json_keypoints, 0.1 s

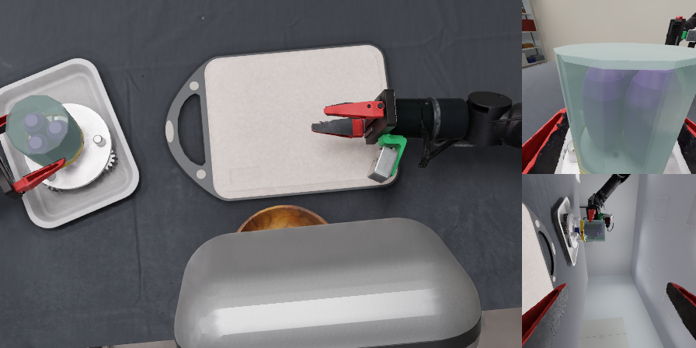R 376 -82 155, 8 99 9, 0 -9 100, 91. L 403 331 107, 42 -90 -8, -91 -42 -1, 85. Camera 154 39 1038, 17 -2 -99, -12 -99 0
{"right": {"points": [365.9, -200.8, 144.3, 375.8, -76.8, 99.4, 375.3, -86.4, 210.0]}, "left": {"points": [352.8, 439.5, 117.5, 356.0, 309.0, 107.0, 451.0, 353.4, 108.0]}}

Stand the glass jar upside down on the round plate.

{"right": {"points": [365.8, -200.8, 144.2, 375.7, -76.8, 99.3, 375.3, -86.5, 209.8]}, "left": {"points": [353.6, 434.9, 104.3, 367.1, 309.4, 95.2, 440.1, 343.0, 95.6]}}
